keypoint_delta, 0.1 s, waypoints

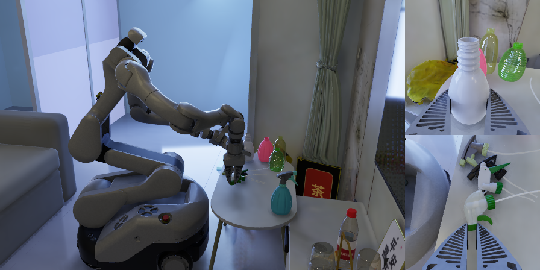R 146 845 1659, -2 98 20, 100 1 1, 18. L 258 844 2036, 87 47 13, 15 0 -99, 80. Base. Camera 901, 0 34 94, 100 0 0

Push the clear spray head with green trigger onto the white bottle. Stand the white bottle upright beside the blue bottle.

R521438483520502490483501495 L494468479497501521503500481
